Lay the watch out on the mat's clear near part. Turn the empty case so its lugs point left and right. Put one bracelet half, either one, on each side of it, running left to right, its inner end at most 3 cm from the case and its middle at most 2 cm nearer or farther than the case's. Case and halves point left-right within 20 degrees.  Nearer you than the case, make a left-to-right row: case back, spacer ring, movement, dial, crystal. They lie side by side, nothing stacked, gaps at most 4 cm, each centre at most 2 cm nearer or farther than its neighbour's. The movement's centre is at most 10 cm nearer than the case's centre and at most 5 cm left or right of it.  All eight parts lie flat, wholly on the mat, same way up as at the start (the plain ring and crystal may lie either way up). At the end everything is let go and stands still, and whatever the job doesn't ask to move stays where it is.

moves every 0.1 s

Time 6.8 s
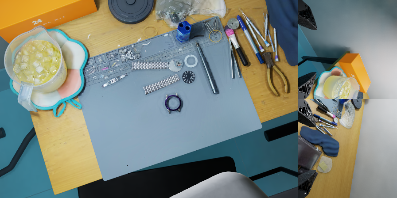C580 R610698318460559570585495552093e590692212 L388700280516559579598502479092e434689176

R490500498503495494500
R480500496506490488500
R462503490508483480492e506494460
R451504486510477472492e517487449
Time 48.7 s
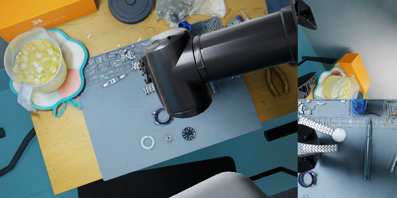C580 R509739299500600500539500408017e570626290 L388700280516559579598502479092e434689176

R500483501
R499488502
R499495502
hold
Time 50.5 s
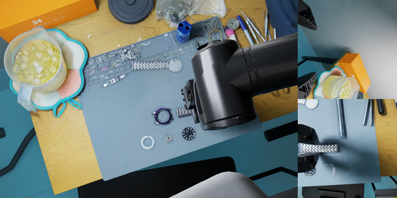C580 R529738284500600499522499403016e590630287 L388700280516559579598502479092e434689176

R501506503
R500504501
R499503499500500500514
R499502499500500500508e495492502
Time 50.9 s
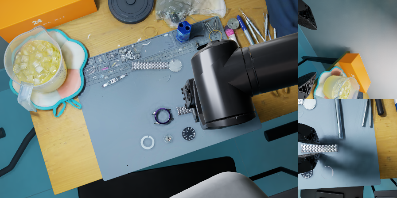C580 R529740285500600500522500403021e589629287 L388700280516559579598502479092e434689176

Re495492502
R502500501
hold
hold
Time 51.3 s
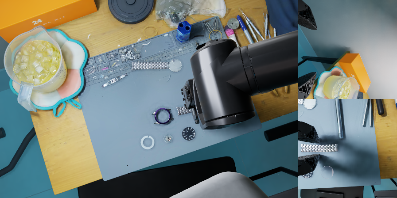C580 R529740285500600500523500403024e588628288 L388700280516559579598502479092e434689176

hold
hold
R500494500
R500488500
R488485511501503500500
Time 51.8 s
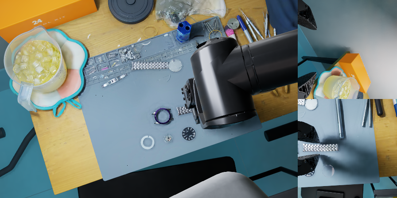C580 R529737285501600499522499402024e587626288 L388700280516559579598502479092e434689176

R476486522501506500500
R463490534501508501500e466488506
R459494539500509501500e459489505
R459497543501509500500
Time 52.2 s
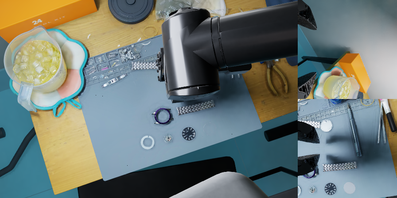C580 R515734298500600499510499401024e575623290 L388700280516559579598502479092e434689176

R460500542501509500500
R465503534501508500500
R473507526501507500500
R486505512500504500500
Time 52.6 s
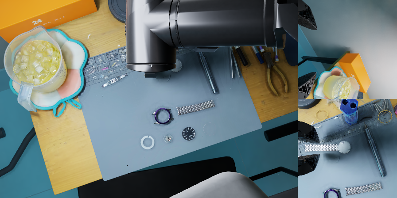C580 R502735311499600500500500400024e560625289 L388700280516559579598502479092e434689176

R497502503
hold
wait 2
R500503499
R500505499500498500500
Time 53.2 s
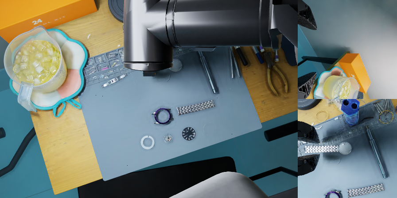C580 R502736312500600500500500400024e559625289 L388700280516559579598502479092e434689176

R501505499
R501505499500498500500
R500503499
R500503500
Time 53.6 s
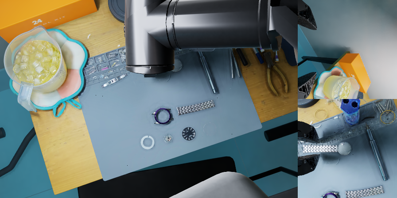C580 R502737311500600500502500400024e559626289 L388700280516559579598502479092e434689176

R500504500
R500505500e501510499
R500505500e501510499
R499504498
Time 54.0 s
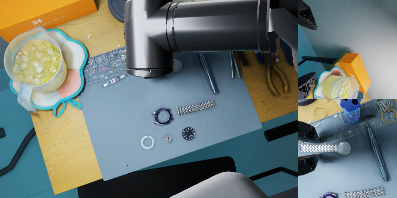C580 R502739311500600500502500400024e559629289 L388700280516559579598502479092e434689176

R499503500
R499503502
R500503501
R500504500
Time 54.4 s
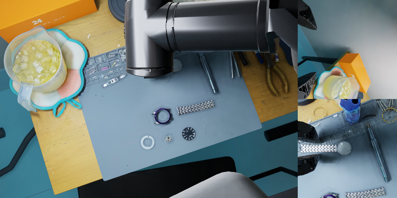C580 R502739311500600500502500400024e559629289 L388700280516559579598502479092e434689176

R500500500
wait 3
R500501500500500500486
R500500500500500500486
R500500499500500500489
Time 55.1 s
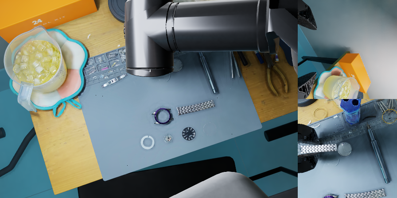C580 R502739312500600501502501400017e559629289 L388700280516559579598502479092e434689176

R500501499499500500493
R500498499499500500493
R500496499500500500493
R500489499
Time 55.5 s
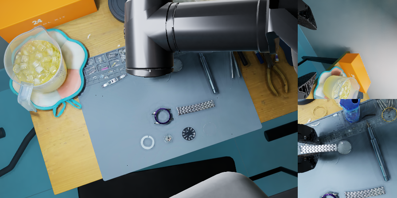C580 R502739311500600499502499400017e559629289 L388700280516559579598502479092e434689176

R500483501
R499487504
R499495503
R499498501
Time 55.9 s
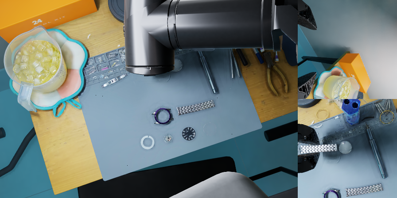C580 R502735311500600500502500400017e560626289 L388700280516559579598502479092e434689176

R500499501
R500499502
R499498502
R500499501
R500499501
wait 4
R496497488500498500490
R492494475500495500490
R486496457499492500504
R483499446500490500500
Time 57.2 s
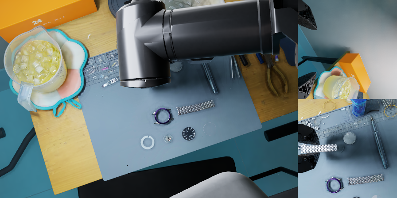C580 R499733300500600501509501400017e559627289 L388700280516559579598502479092e434689176

R480504438499489501490
R480506438498489501490
R485510451499493500490e479507494
R488513462499496500490e480504494
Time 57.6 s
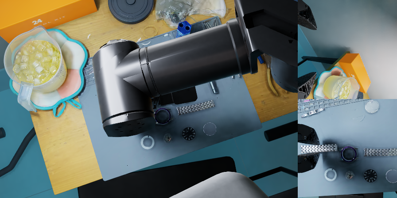C580 R491736278499600500521500402017e553632287 L388700280516559579598502479092e434689176

R497512485
R500511496
R501508499
R500505498
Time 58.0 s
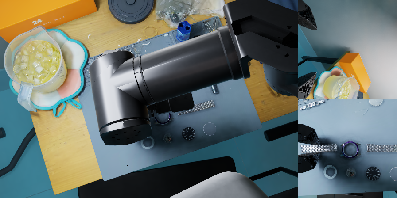C580 R491739277500600500522500402017e551633286 L388700280516559579598502479092e434689176

R500503499500499500514e497496500
R500502499500499500508e497495500
R501501499500500499505
R501501497
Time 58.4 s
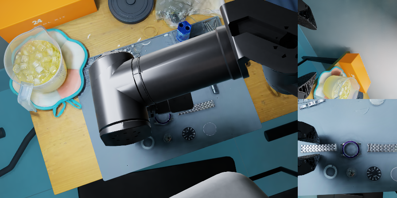C580 R491740276500600500522500403024e550632286 L388700280516559579598502479092e434689176

hold
hold
hold
R500494500
R500488500
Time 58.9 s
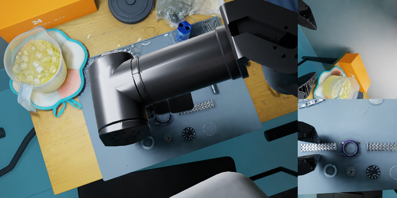C580 R491739276500600500522500402024e551632286 L388700280516559579598502479092e434689176

R506486510500513500505
R513487520500526500506
R519492530500531500508
R522496532500531501506
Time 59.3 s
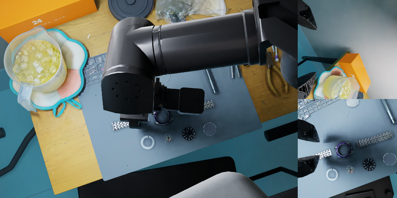C580 R496734284500600500488500401030e558632288 L388700280516559579598502479092e434689176

R525498534500531500507
R527500535500531499505
R527501536500531500506
R528500536500531500500
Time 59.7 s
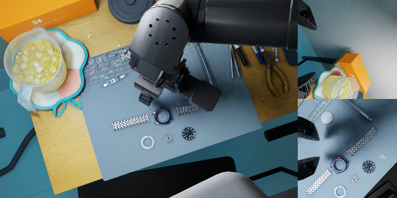C580 R506734297499600500445499417037e571632289 L388700280516559579598502479092e434689176

R527501534500531499500
R525502533500531499500
R523505529500531499500
R521508524500531500500e525515494
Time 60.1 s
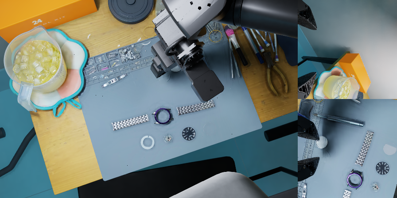C580 R516735311500600501413500450039e581633288 L388700280516559579598502479092e434689176

R512506511500517500500e516513495
R504502500499504500500
R498499498
hold
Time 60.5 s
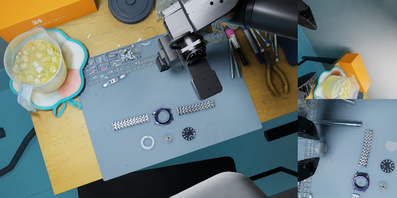C580 R518736312500600500409500458039e585636287 L388700280516559579598502479092e434689176

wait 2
R500501500
R500503501
R500505501
R500506501
R501504500
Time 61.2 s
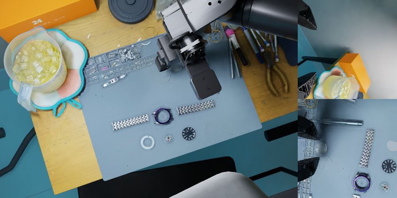C580 R518737312500600500409500458039e584636287 L388700280516559579598502479092e434689176

R501504500
R501505500
R501506500
R501506499
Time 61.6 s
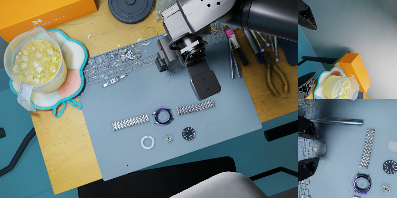C580 R518739312500600500409500458039e583637287 L388700280516559579598502479092e434689176

R501505499
R500505500
R500504501
R501504500
